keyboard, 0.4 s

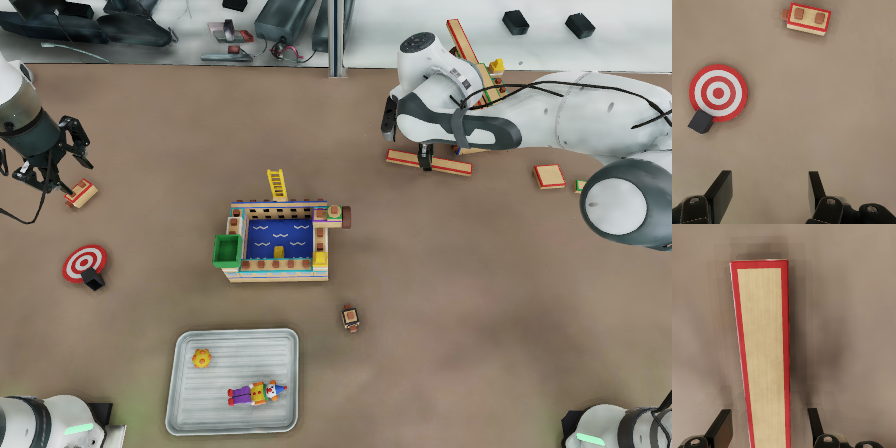R 246 881 641, 25 97 -7, 20 1 98, 57. L -490 662 436, 1 100 -1, 35 0 94, 58. Camera 904, 0 89 45, 100 -1 0

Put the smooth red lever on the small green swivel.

R> r1 s1 x3 L> x1
